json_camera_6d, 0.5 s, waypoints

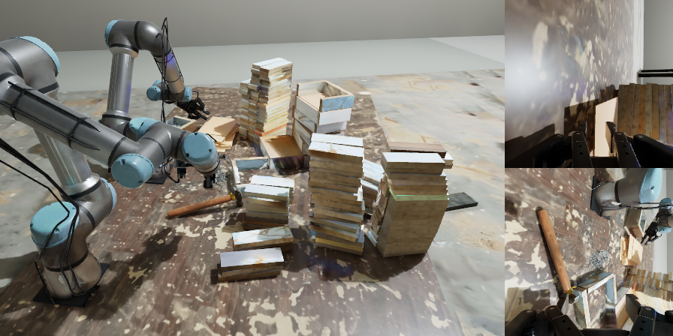R -128 5 1165, 0 17 99, 1 -99 17, 77. L -252 -286 1992, 86 51 4, 45 -71 -54, 30. Camera 819, 0 -86 -51
{"right": {"position": [-0.128, 0.005, 1.165], "rotation": [-1.000, -0.005, -0.001, 0.005, -0.986, 0.166], "gripper": 0.077}, "left": {"position": [-0.252, -0.286, 1.992], "rotation": [0.253, -0.484, 0.838, 0.445, -0.711, -0.545], "gripper": 0.030}}

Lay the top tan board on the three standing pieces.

{"right": {"position": [-0.128, 0.004, 1.165], "rotation": [-1.000, -0.003, 0.002, 0.003, -0.987, 0.164], "gripper": 0.076}, "left": {"position": [-0.230, -0.271, 1.994], "rotation": [0.251, -0.485, 0.838, 0.441, -0.713, -0.545], "gripper": 0.030}}
